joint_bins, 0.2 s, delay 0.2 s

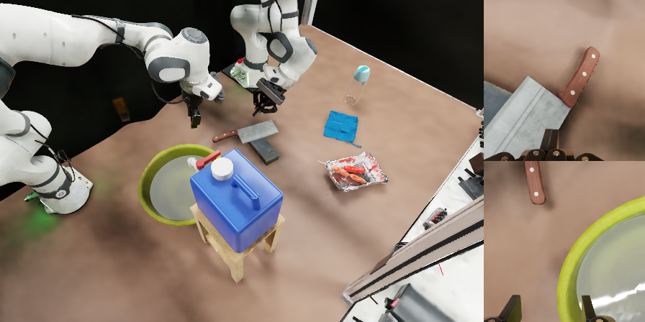R joints 30 10 37 -112 0 112 3, 200 -18 246, -15 -10 -98, 89 -45 -9, 53. L joints -48 -13 17 -158 -46 136 81, 270 249 145, -27 -49 -83, -91 -16 39, 0. Camera 842 -366 1004, -41 39 -82, 68 73 0

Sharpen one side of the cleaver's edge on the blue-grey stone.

132 132 128 128 123 131 132 153 128 129 131 129 128 124 141 0
